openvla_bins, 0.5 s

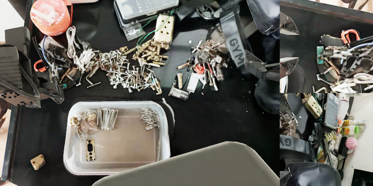R 301 -130 696, -36 -57 74, 90 -42 12, 108. L -247 21 762, 0 25 97, 98 -21 5, 49. Camera 802, 0 -24 -97

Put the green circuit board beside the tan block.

128 128 128 128 128 128 255 134 96 136 129 131 138 117
